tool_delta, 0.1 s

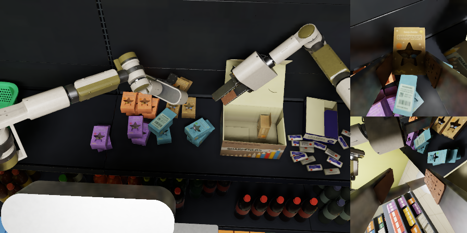R 141 831 631, -73 62 -27, 53 78 34, 56. L -1 938 738, 31 78 54, 86 1 -51, 49. Camera 1083, 0 83 56, 100 0 0

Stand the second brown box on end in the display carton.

R502495500503501498499 L500500500500500500497
